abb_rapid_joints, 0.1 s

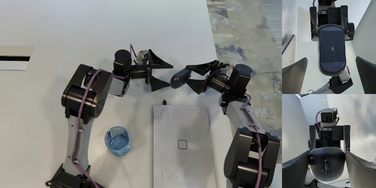R joints 13 146 108 18 -60 87, 537 64 123, 27 95 -17, -29 -9 -95, 63. L joints 8 130 66 58 63 -102, 489 129 128, 57 -82 -4, 27 13 95, 86. Camera 41 16 807, 42 22 -88, 46 -89 0
T_ROB_R: MoveAbsJ [13.0,145.6,107.8,18.0,-59.9,87.4], vmax, fine, tool0;
T_ROB_R: g_MoveTo 62.9;
T_ROB_L: MoveAbsJ [7.8,129.6,65.9,58.2,63.4,-102.1], vmax, fine, tool0;
T_ROB_L: g_MoveTo 86.5;

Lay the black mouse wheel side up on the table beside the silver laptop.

T_ROB_R: MoveAbsJ [12.8,145.0,106.9,20.3,-61.2,84.8], vmax, fine, tool0;
T_ROB_R: g_MoveTo 22.0;
T_ROB_L: MoveAbsJ [17.7,125.8,61.1,60.2,62.4,-102.3], vmax, fine, tool0;
T_ROB_L: g_MoveTo 87.0;
